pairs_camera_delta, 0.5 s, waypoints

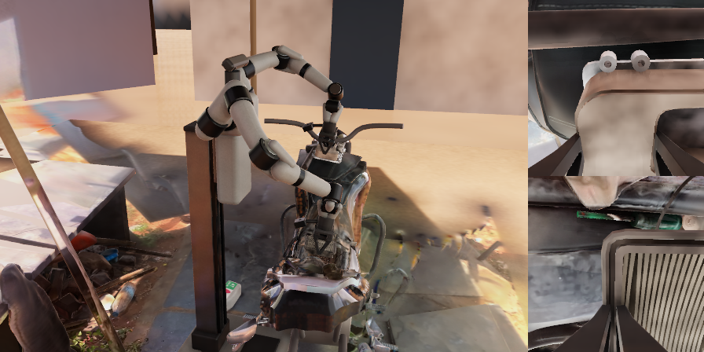R 202 271 1703, -16 95 26, 17 -23 96, 3. L 268 -115 2036, -6 86 51, 28 -47 84, 47. Base. Camera 1674, 0 -94 -34

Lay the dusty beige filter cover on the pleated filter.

R: position x=+7 y=+34 z=+59 rotation rx=-0.2 ry=-0.3 rz=+0.2 grip=-3 | L: position x=+1 y=-7 z=-1 rotation rx=+0.2 ry=+0.1 rz=-0.4 grip=-14
